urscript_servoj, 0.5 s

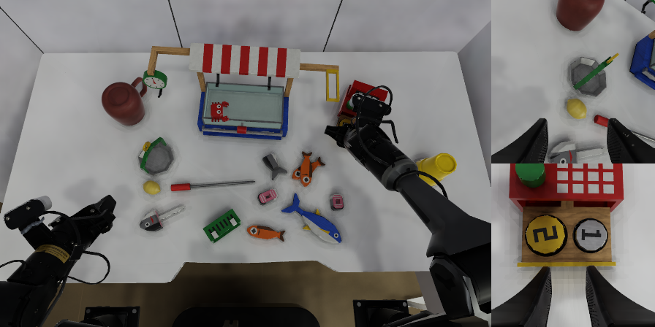R joints 15 106 -68 -33 39 61, 422 -267 49, 43 -22 -88, -39 -92 4, 25. L joints -9 44 -34 2 38 -37, 237 274 171, 70 -11 -70, 28 -87 41, 44. Camera 127 2 757, 31 -1 -95, -2 -100 0
servoj([0.2645, 1.8444, -1.1878, -0.5829, 0.6789, 1.0731]) # right
rq_move(190) # right
servoj([-0.1636, 0.7595, -0.5955, 0.0419, 0.6649, -0.6531]) # left
rq_move(142) # left

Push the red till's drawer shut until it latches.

servoj([0.2979, 1.7830, -1.0320, -0.7906, 0.5458, 1.3076]) # right
rq_move(251) # right
rq_move(140) # left
